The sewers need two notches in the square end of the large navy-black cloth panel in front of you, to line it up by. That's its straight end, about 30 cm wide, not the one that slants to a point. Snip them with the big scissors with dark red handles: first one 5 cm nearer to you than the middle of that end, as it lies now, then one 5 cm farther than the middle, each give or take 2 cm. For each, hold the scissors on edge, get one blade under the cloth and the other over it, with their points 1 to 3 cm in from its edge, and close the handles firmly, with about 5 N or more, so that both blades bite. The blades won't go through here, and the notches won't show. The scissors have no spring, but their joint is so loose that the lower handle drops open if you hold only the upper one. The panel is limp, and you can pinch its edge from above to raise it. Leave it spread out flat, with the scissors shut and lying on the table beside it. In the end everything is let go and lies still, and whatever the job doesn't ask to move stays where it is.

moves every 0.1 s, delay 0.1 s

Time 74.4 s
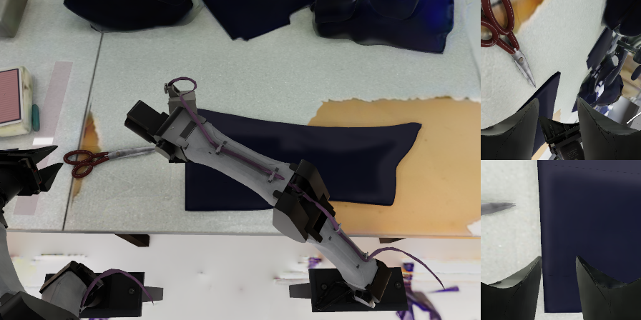C569 R476692328501587549600495506036 L405677320511559580497420560040

R490466491503502506500
R494483497502502504500
R495493499501502503500
R496497498
R496497498
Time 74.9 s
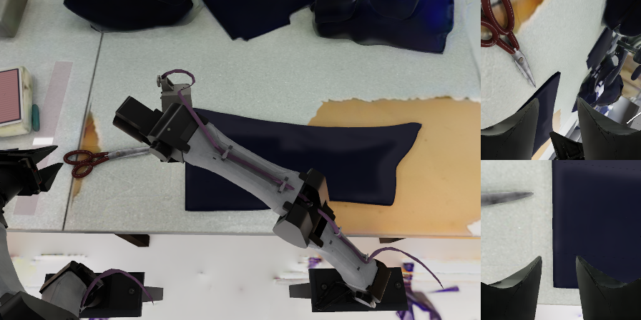C569 R474684326499586551600498505036 L405677320511559580497420560040

R495497499
R495499499
R497503498
R498507498
R499508499
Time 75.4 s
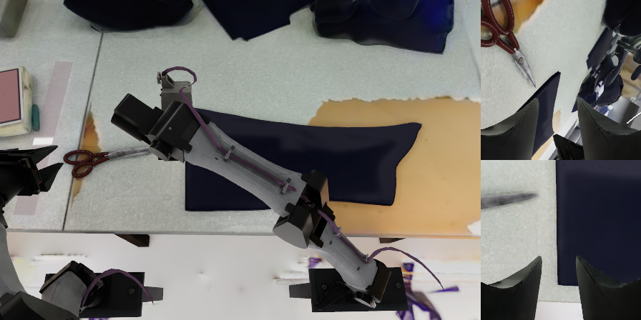C569 R473681326496585552600502504036 L405677320511559580497420560040

R500508500
R500507500
R500503500
hold
hold
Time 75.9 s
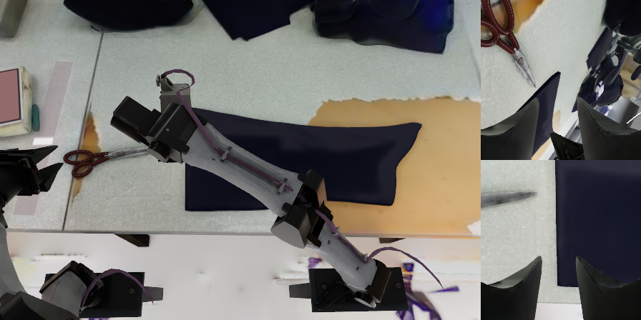C569 R473683326498586551600500504036 L405677320511559580497420560040

hold
hold
hold
hold
hold
